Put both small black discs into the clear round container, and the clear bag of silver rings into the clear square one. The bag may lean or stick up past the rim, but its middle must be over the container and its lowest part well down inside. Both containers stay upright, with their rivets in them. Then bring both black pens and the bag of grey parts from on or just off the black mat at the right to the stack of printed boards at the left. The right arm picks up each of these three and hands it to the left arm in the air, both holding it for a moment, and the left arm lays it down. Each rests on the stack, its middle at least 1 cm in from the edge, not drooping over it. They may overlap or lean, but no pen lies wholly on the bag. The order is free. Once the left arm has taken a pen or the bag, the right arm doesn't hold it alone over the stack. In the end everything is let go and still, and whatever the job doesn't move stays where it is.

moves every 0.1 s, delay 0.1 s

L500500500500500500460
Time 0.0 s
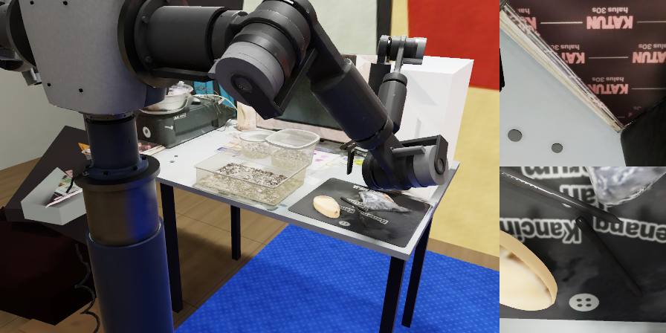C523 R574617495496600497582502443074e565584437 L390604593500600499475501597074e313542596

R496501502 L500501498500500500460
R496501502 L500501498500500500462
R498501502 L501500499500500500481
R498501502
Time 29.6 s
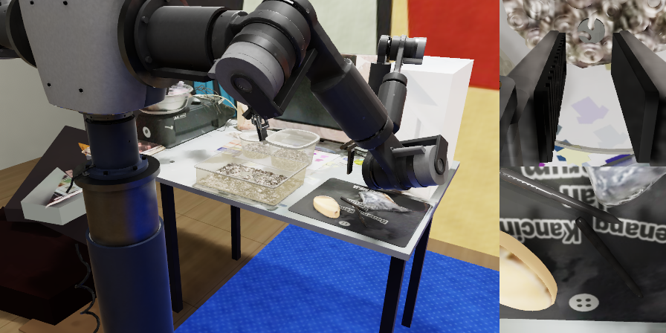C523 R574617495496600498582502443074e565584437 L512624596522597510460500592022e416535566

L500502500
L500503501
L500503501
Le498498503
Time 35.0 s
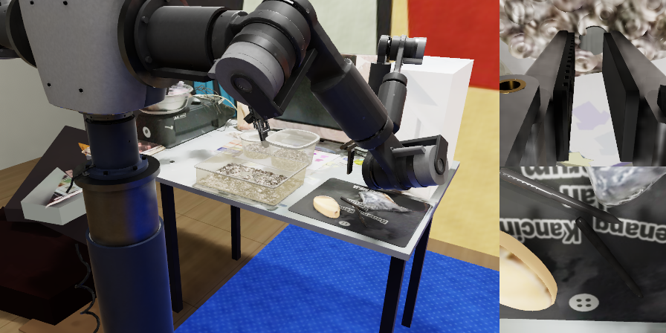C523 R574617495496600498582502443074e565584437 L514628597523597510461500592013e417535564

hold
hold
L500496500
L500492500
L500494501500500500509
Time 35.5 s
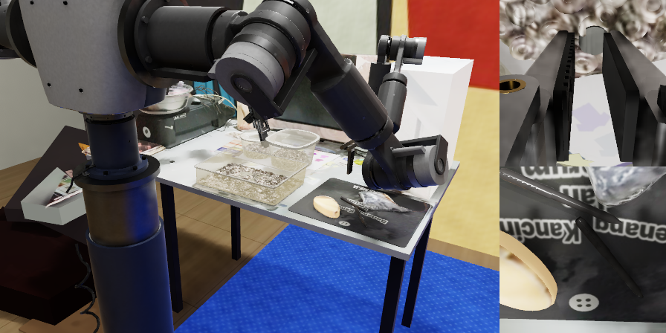C523 R574617495496600498582502443074e565584437 L513627596523597510461500592013e417534565

L500497503501500499509
L499499502500500500507e497496505
L499499502
L499499505
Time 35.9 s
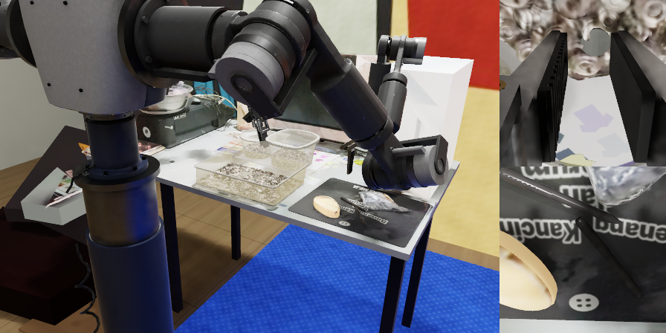C523 R574617495496600498582502443074e565584437 L513627597523597509461500592020e417533566

hold
hold
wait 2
L500500499e497498504
L501501498e498498504
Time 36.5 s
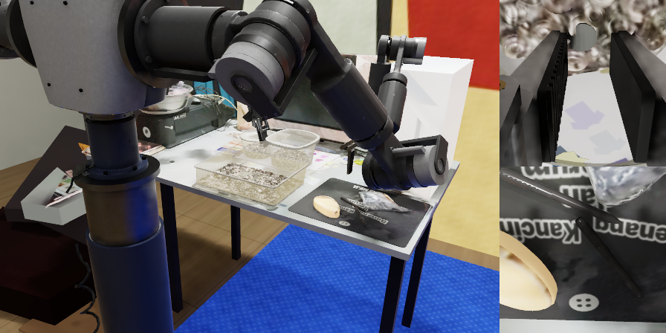C523 R574617495496600498582502443074e565584437 L513627597522597509461500592020e417533565

hold
L500501499
L501502498
L501502500
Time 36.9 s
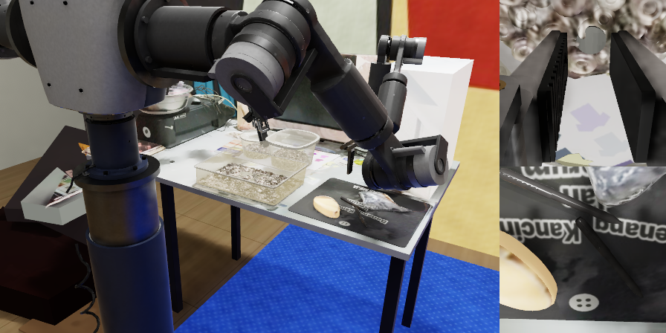C523 R574617495496600498582502443074e565584437 L513627596522597510461500592020e417532565

L500503499
L500503499e497500504
L500503499
L500502500
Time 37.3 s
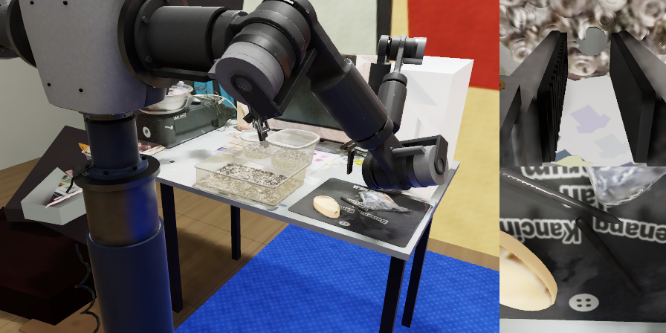C523 R574617495496600498582502443074e565584437 L513628596522597509461500592020e418533565

hold
Le497500504
Le497500504
Le497501504
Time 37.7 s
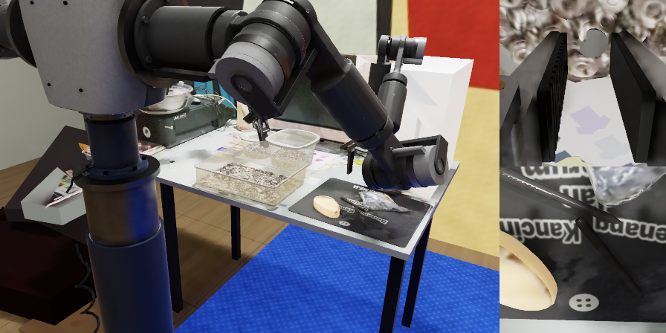C523 R574617495496600498582502443074e565584437 L513628597522597510461500592021e418532565

Le497501504
Le497501504
Le497501504
L500500500500500499493e497497505
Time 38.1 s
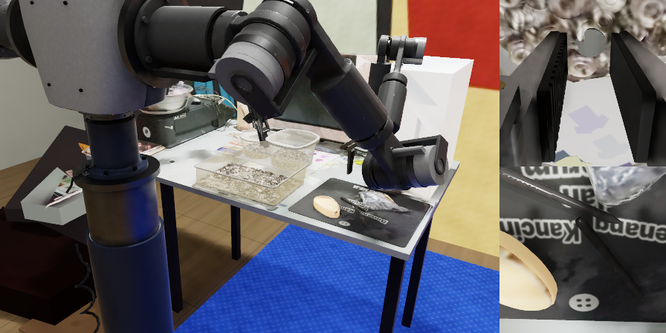C523 R574617495496600498582502443074e565584437 L513628597522597510461500592021e418532565

L500500500500500500493e497497505
L499500500500500500494
L499500503e498500503
L500500498
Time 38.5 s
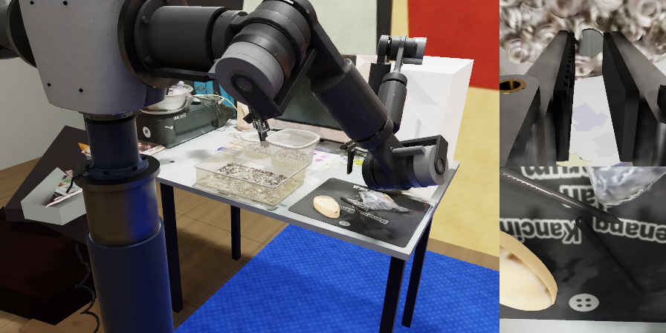C523 R574617495496600498582502443074e565584437 L513628597523597511462499592013e417531566

L501501497
hold
hold
hold
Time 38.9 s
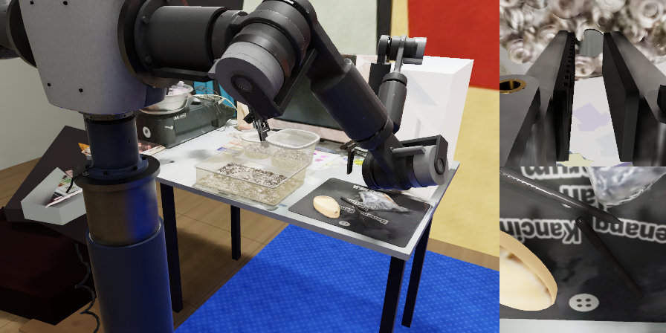C523 R574617495496600498582502443074e565584437 L514628597523597510461500592013e417531566

hold
hold
hold
hold
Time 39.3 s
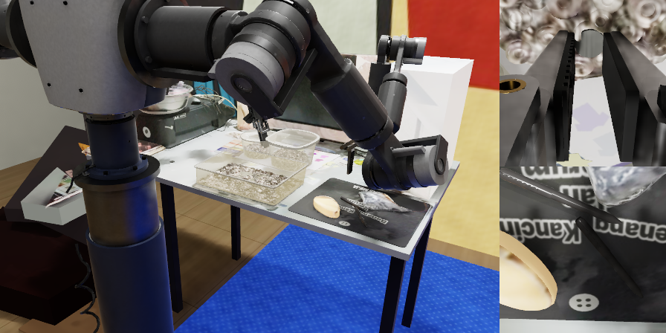C523 R574617495496600498582502443074e565584437 L514628597523597510461500592013e417531566

L500501500
hold
L500502500
L500502500
L500502500
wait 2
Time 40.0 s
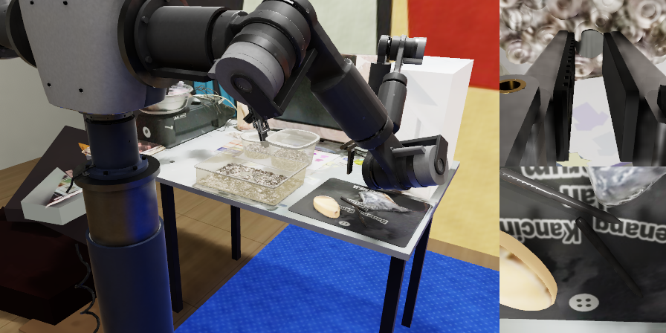C523 R574617495496600498582502443074e565584437 L514628597524597510461500592013e417532566

L500499499
L500497500
L500496500
L500494500
L500493499
L500492501
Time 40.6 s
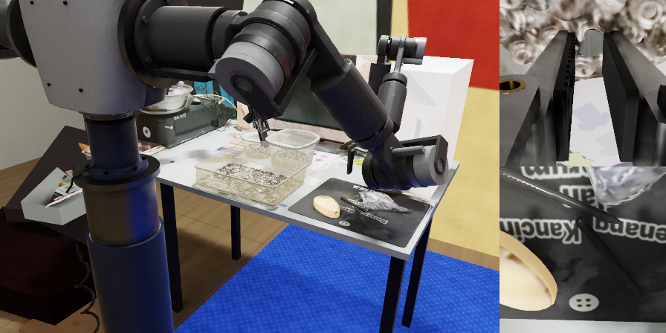C523 R574617495496600498582502443074e565584437 L513627596523597510461500592013e417531567

L500495501
L500498500
hold
hold
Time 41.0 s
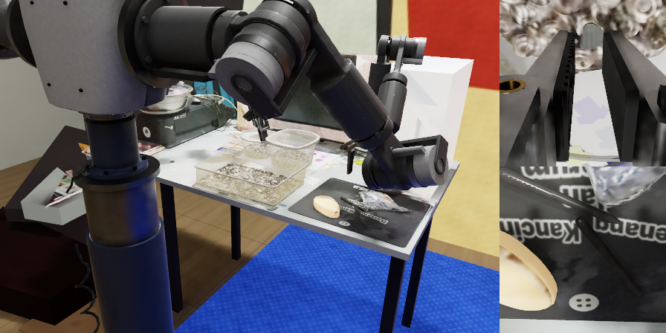C523 R574617495496600498582502443074e565584437 L513625596523597510461500592013e416529568

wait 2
L499494500
L497488499
L496485499
L496485499
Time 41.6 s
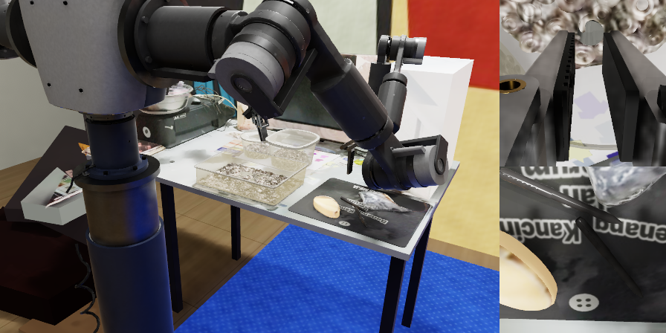C523 R574617495496600498582502443074e565584437 L513623596523597510461500592013e415527569

L497489500
L496490499500500500516
L495488498500500500516
L494487499501500500512
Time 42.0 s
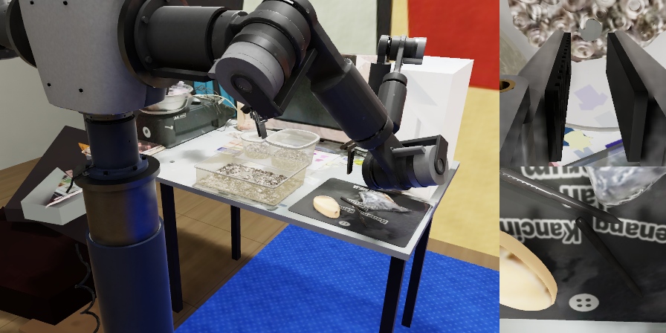C523 R574617495496600498582502443074e565584437 L511617595523597510461500592026e412522573

L493487498
L493486498
L494486498
L494486498
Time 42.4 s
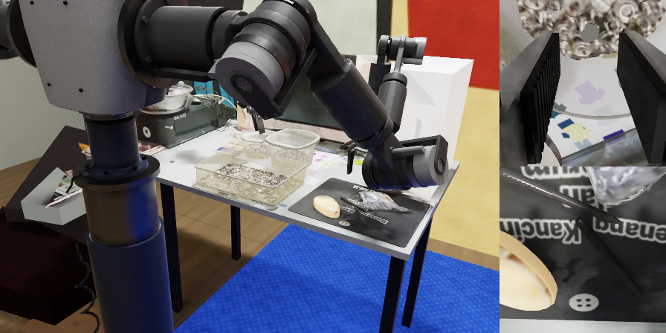C523 R574617495496600498582502443074e565584437 L508612594523597510461499592028e409517576

L495488499
L497493500
hold
hold
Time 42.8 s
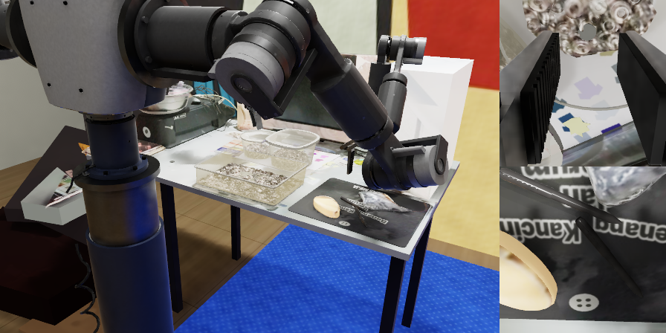C523 R574617495496600498582502443074e565584437 L506609593523597510461499592028e406513579

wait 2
L489499498498500502500e494498505
L462496494496498506500e478491518
L443490493496497507500e465485527
L453488496498499505500e468486523
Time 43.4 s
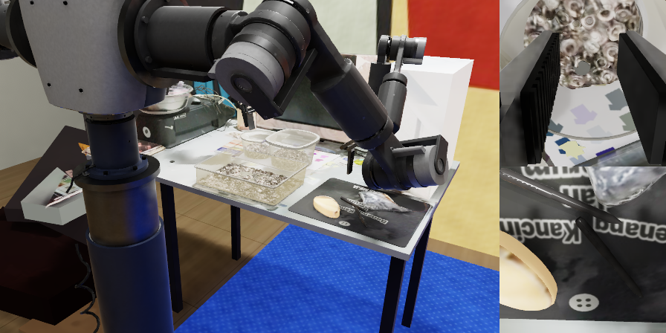C523 R574617495496600498582502443074e565584437 L493608591516599507459500591028e402511582

L478493500e484493510
L496498502
hold
hold
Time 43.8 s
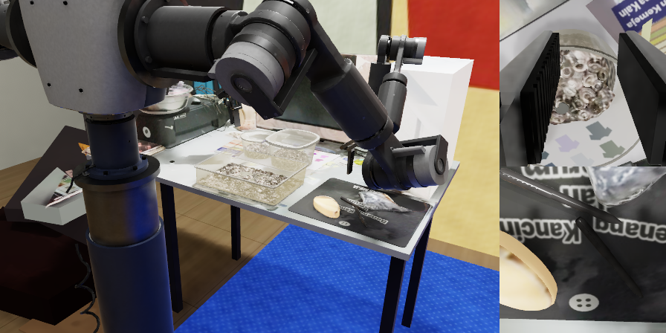C523 R574617495496600498582502443074e565584437 L487606591514599506458500591028e394509588

hold
L493503500500500501500e496501503
L475512499499499503500e485505510
L453522498498498505500e470509519
L433530496497498506500e455514525
L422532493496498506500e445517527
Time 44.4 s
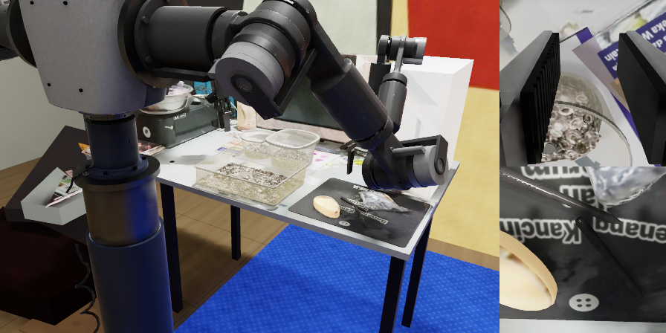C523 R574617495496600498582502443074e565584437 L471614590508600505457499590028e384512593

L417530488497498505500e440518524
L420525485497499504500e439518520
L430519483497499503500e445516514
L445513485e456512508
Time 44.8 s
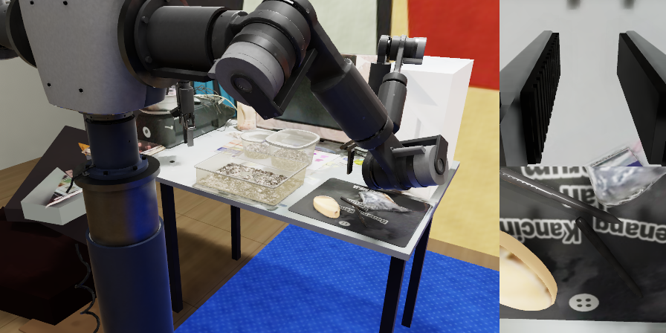C523 R574617495496600498582502443074e565584437 L442623585502600502455499589028e365517601

L466507490e472507504
L486503496e489503501
L497501499
hold
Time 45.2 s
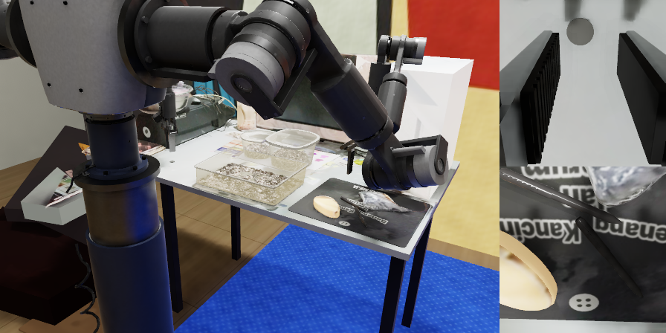C523 R574617495496600498582502443074e565584437 L430626582501600501454500589028e354521603

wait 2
L500509499e504505499
L501527497e507514499
L500531495e508517498
L498518496e505510499
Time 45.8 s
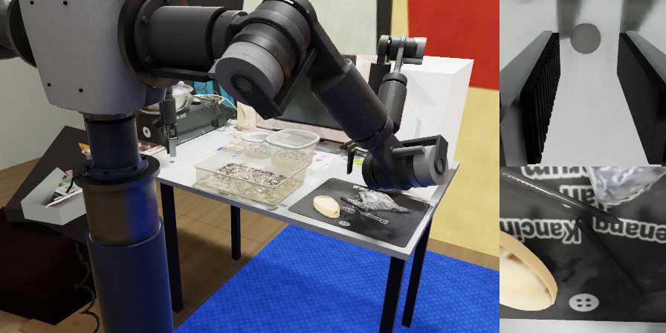C523 R574617495496600498582502443074e565584437 L430634581501600501455500589028e355523603

L499505498
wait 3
L500501500
L501502501
L501502501
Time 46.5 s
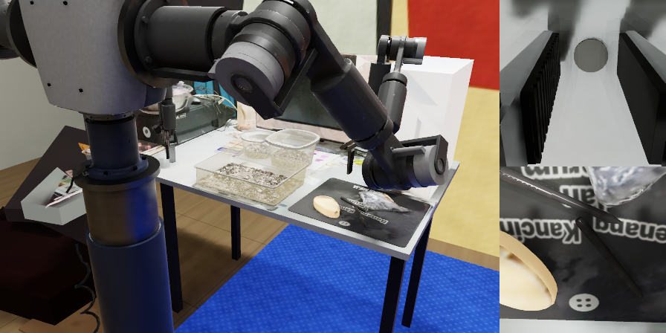C523 R574617495496600498582502443074e565584437 L430635581501600501455500589028e356525603

hold
L500502500
L501502501
L501502501
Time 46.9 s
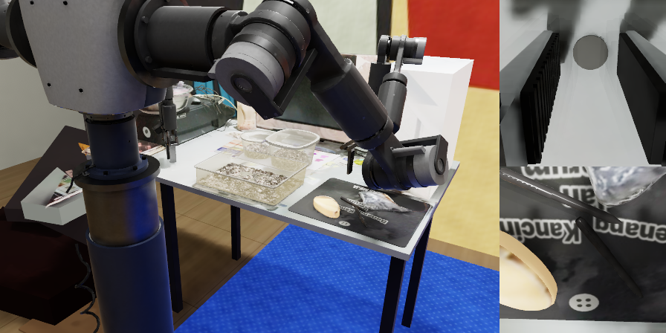C523 R574617495496600498582502443074e565584437 L430636581501600501454500589028e356525603

hold
L500501500500500501495
L500501500500500501495
hold
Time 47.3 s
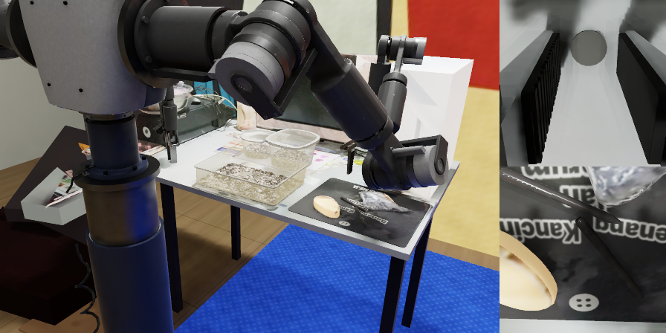C523 R574617495496600498582502443074e565584437 L431636581501600501454499589023e357525602

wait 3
L500501500
L500502500
Le498506500
Le497506500
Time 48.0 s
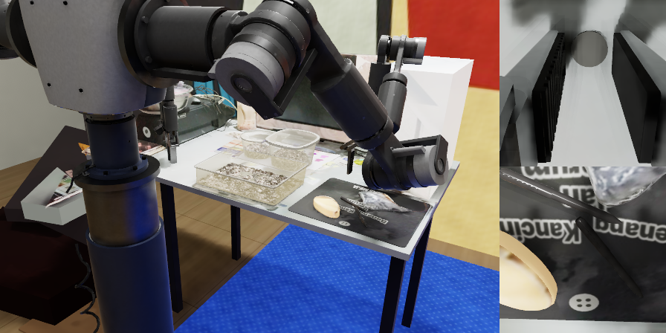C523 R574617495496600498582502443074e565584437 L431637581500600501454499589023e357526602

hold
L500501499500500500494
L500501500500500500494
L500500500
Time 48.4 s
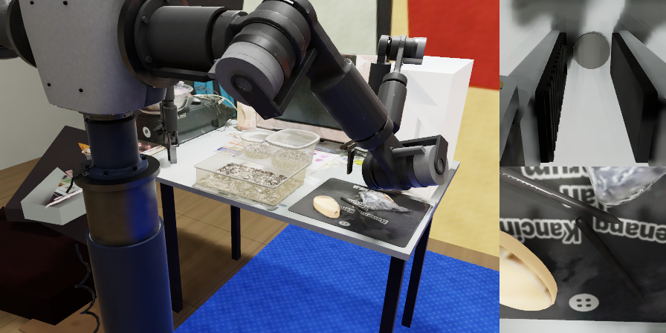C523 R574617495496600498582502443074e565584437 L431637581501600500455500589017e356527602

hold
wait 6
L500500500500500500508
L500500500500500500508
L500500500500500500507
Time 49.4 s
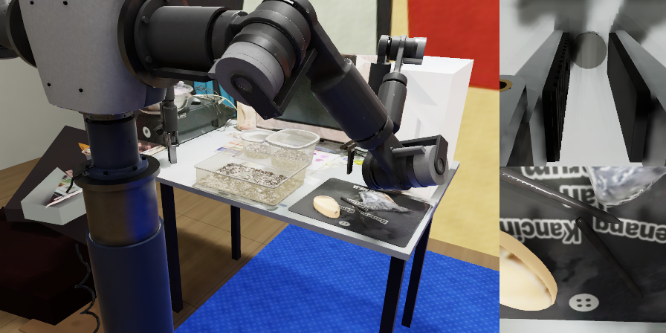C523 R574617495496600498582502443074e565584437 L431637581500600501455499589022e356527602

hold
hold
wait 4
L500500500500500500494
L500500500500500500494
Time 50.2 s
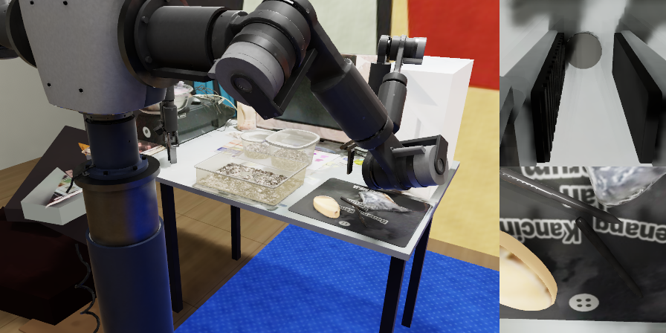C523 R574617495496600498582502443074e565584437 L431637581500600501455499589023e356527602

L500500500500500500495
hold
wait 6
L500500500500500500508
L500500500500500500508
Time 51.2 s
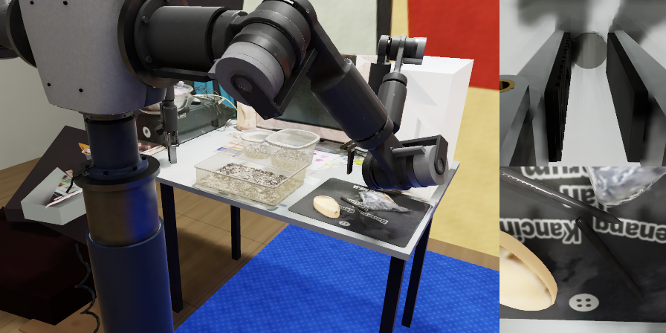C523 R574617495496600498582502443074e565584437 L431637581500600501455500589019e356527602

L500500500500500500507
hold
hold
hold
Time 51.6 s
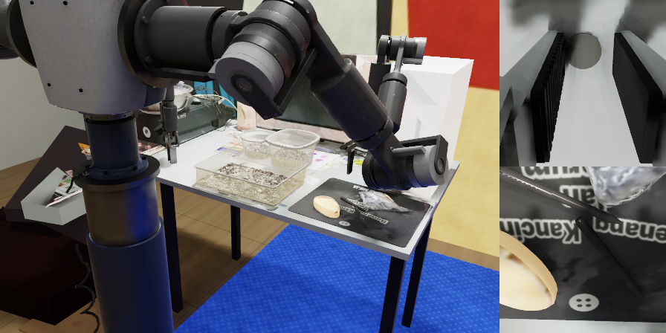C523 R574617495496600498582502443074e565584437 L431637581500600501455499589023e356527602

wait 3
L500500500500500500494
L500500500500500500494
L500500500500500500495
hold
hold
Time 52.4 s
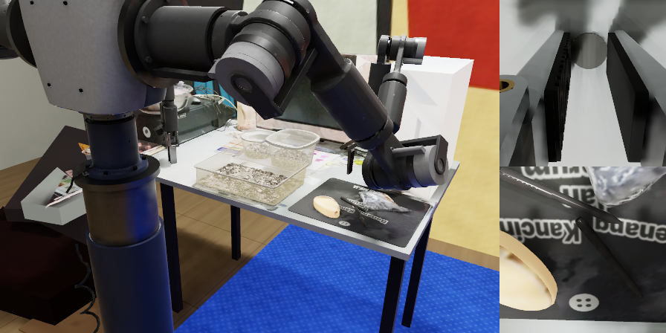C523 R574617495496600498582502443074e565584437 L431637581501600501455500589017e356527602

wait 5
L500501500
L500502500
L500503500
L500503500
L499503500
L499505500
L500504501
L500504500
L499502500
L499499500
L500496500
L499494500
L500491500
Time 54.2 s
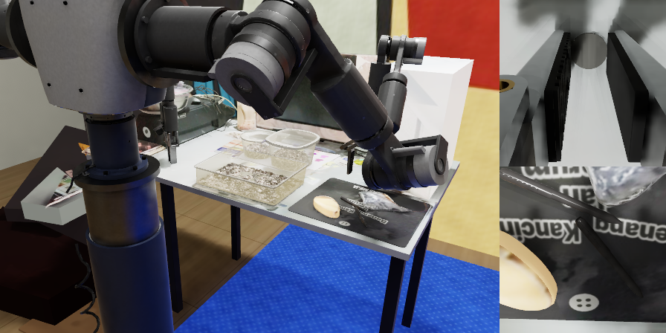C523 R574617495496600498582502443074e565584437 L431637581500600501455499589017e356527602

L501489501
L501486501e496498501
L501485500e495498501
L501485499
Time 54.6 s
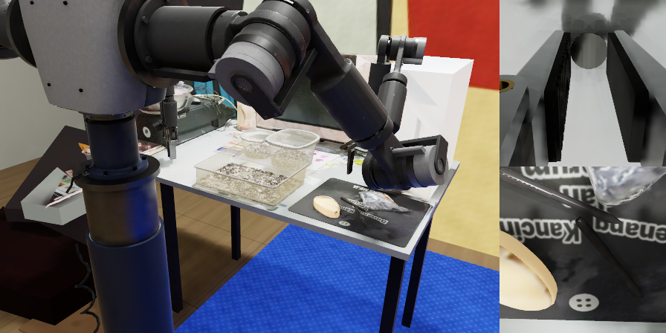C523 R574617495496600498582502443074e565584437 L431631581500600501455499589017e356525602

L500485500
L501490501
L501490501
L500487500
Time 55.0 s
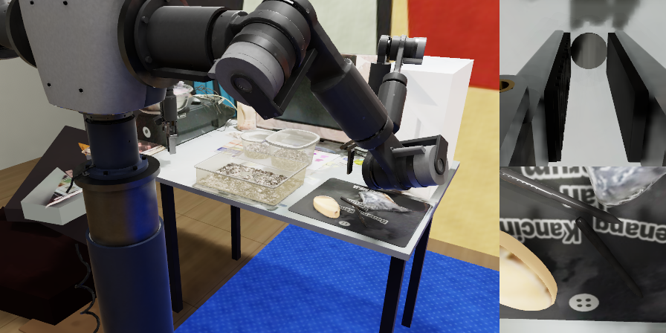C523 R574617495496600498582502443074e565584437 L431627581500600501455499589017e355523603

L501485501
L501485501
L501485500
L501490500
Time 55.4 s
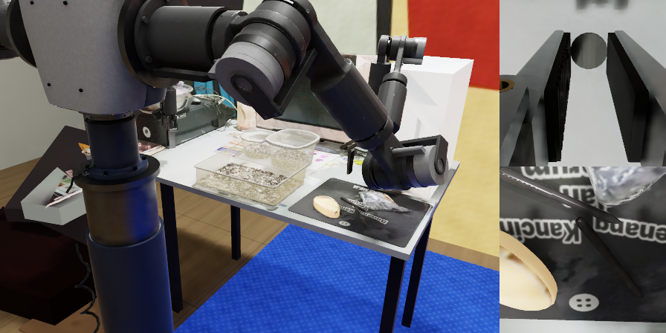C523 R574617495496600498582502443074e565584437 L431621581500600501454499589017e355521603

L501496501
Le498504500
Le498505500
hold
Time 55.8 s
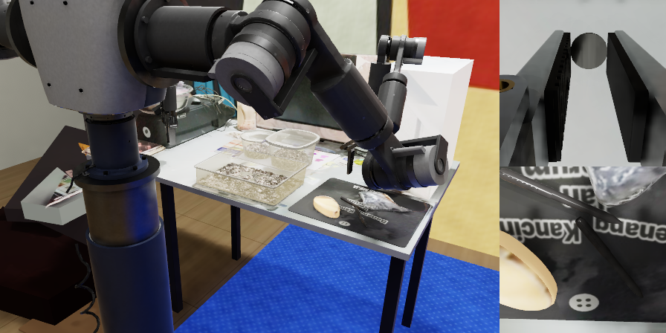C523 R574617495496600498582502443074e565584437 L431620581500600501455499589017e355520603

hold
hold
L505500501e502501500
L521501505500500498500e513499498
L541501511501499496500e526497496
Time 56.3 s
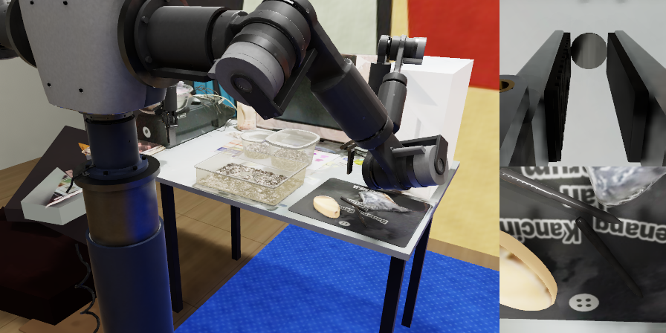C523 R574617495496600498582502443074e565584437 L434620582501600501454500589017e358520602

L559500516502498494500e539495493
L573498518503499493500e548494488
L581495521504499492500e554493484
L586491521505499491500e556492479
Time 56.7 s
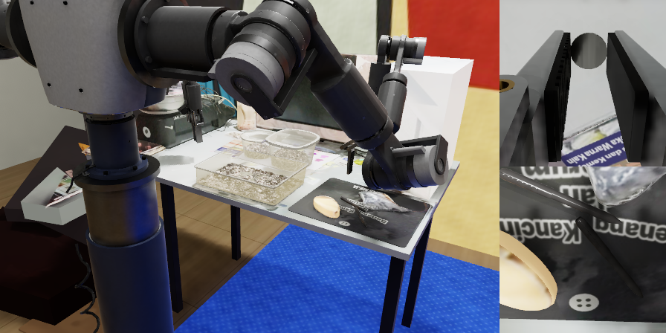C523 R574617495496600498582502443074e565584437 L463619590512599504452502588017e374518598

L585486521507499490500e554492476
L578483518507499491500e548493475
L567482514506500492500e541495476
L552484509505500493500e530496480
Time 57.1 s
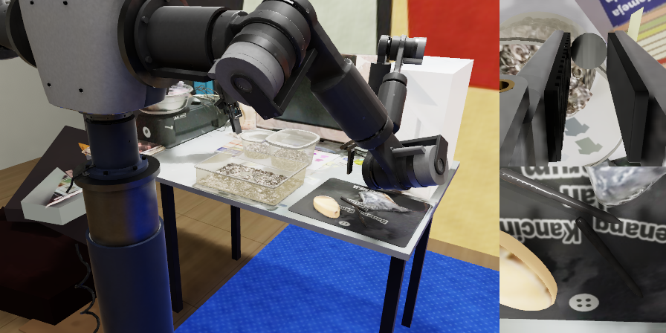C523 R574617495496600498582502443074e565584437 L495613598525596514451500587017e392516589

L531489504503500496500e518497488
L512496501e507499495
L503499500
hold
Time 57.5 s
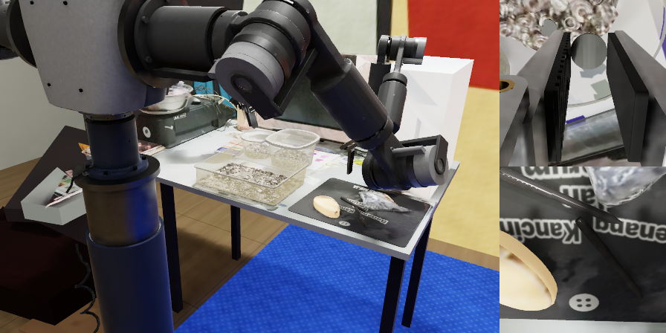C523 R574617495496600498582502443074e565584437 L503610599529594516451500587017e399516585

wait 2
L501516500e501509500
L503546501e505527496
L501554499e506531495
L498531497e503518497
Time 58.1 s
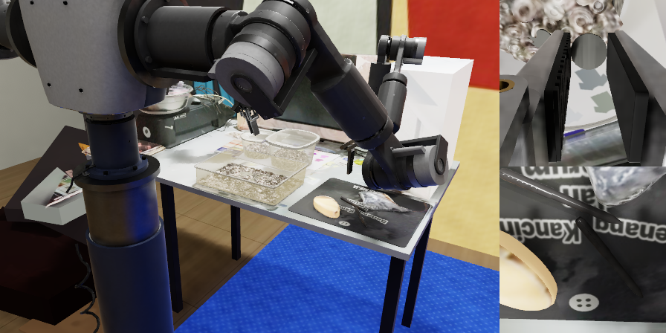C523 R574617495496600498582502443074e565584437 L504623600529594516451500587017e400520584

L499508498
hold
hold
hold
L500500500500500500507
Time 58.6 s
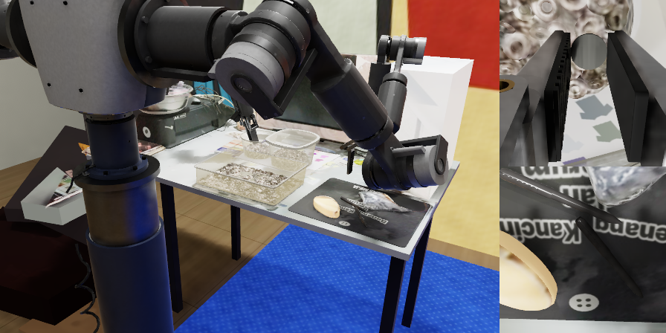C523 R574617495496600498582502443074e565584437 L504625600528595516451500587017e401524583

L500500500500500500507
L500500500500500500506
hold
hold
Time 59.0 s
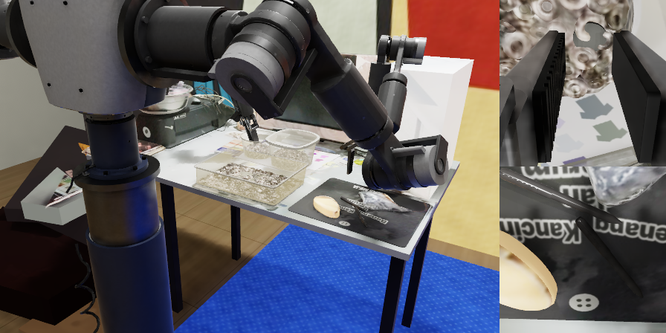C523 R574617495496600498582502443074e565584437 L504625600528595516451500587023e400523584

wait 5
L495488496e493491506
L482461489e480474515
L473437486e468460521
L478443491e472465516
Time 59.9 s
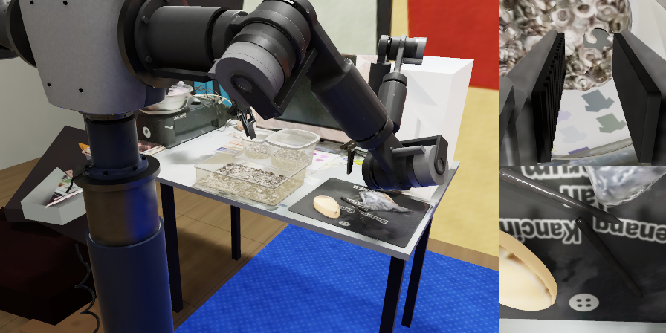C523 R574617495496600498582502443074e565584437 L498612595528595516451500587023e396517587

L490471498e486483507
L498492501
hold
hold
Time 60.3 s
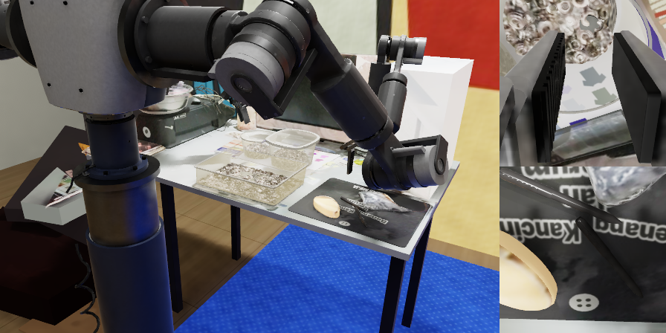C523 R574617495496600498582502443074e565584437 L495604595529594516451500587023e388511592

hold
L487504521501494499500e487501507
L457512565502482497500e460503521
L429519594503473497500e438505528
L432518578502477498500e446505522
L466509534501490499500e472503510
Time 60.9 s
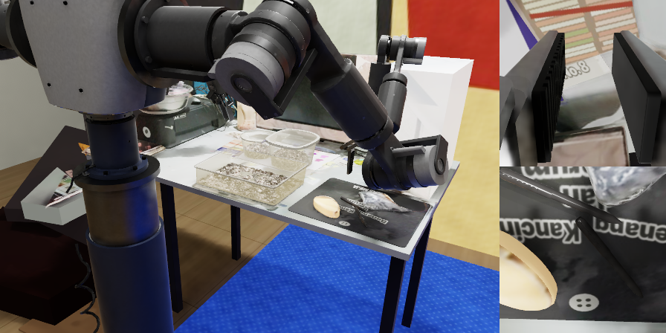C523 R574617495496600498582502443074e565584437 L473610625526592528428499569023e376512597

L491502507
hold
hold
hold
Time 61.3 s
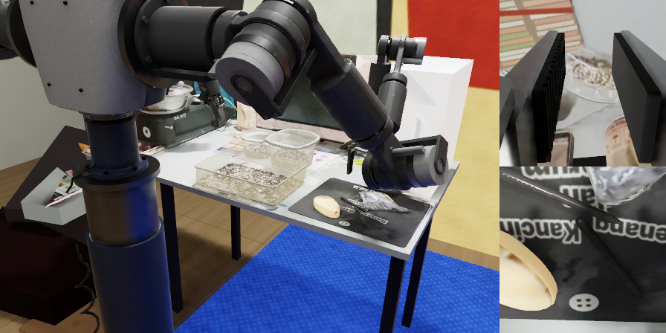C523 R574617495496600498582502443074e565584437 L471611626525592529426499568023e371514599

hold
L504503502499501500500e502503500
L513511510499503498500e507511498
L523521521500504496500e513520496
L528529529501504496500e519527494
L528533535503504496500e522532491
